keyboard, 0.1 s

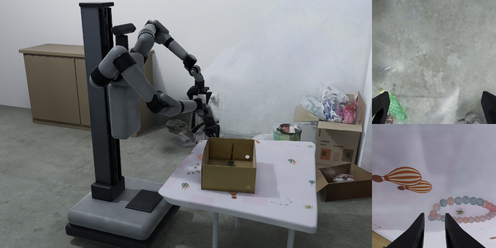R 161 784 1901, 36 93 -11, 33 -2 94, 20. L 78 658 2168, 0 100 0, -95 0 32, 89. Camera 830, 0 34 94, 100 0 0

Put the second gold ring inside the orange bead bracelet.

R> a8 r1 s6 q1 L> x1
